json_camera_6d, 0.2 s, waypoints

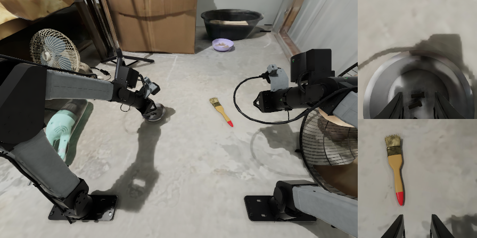R 288 -59 519, -10 -3 99, 98 -15 10, 26. L -124 -59 681, 43 14 89, 72 54 -44, 29. Camera 545, -1 -64 -77
{"right": {"position": [0.288, -0.059, 0.519], "rotation": [-0.142, -0.989, -0.045, 0.985, -0.146, 0.097], "gripper": 0.026}, "left": {"position": [-0.124, -0.059, 0.681], "rotation": [0.540, -0.831, -0.133, 0.721, 0.538, -0.437], "gripper": 0.029}}

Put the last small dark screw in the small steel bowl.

{"right": {"position": [0.288, -0.059, 0.519], "rotation": [-0.142, -0.989, -0.046, 0.985, -0.146, 0.096], "gripper": 0.026}, "left": {"position": [-0.140, -0.078, 0.627], "rotation": [0.502, -0.838, -0.211, 0.714, 0.540, -0.446], "gripper": 0.051}}
